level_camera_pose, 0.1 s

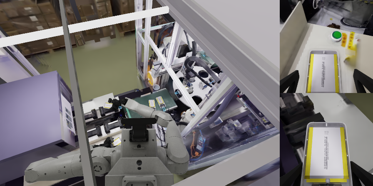R -302 1330 695, -75 65 12, 14 -2 99, 68. L -239 1409 334, 64 62 44, 57 0 -82, 80. Camera 1599, 0 84 54, 100 0 0
R425832424425565512514498599068 L440852333564562544557500418080

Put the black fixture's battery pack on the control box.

R426830424424562522528500596050 L440852333564562544557500418081
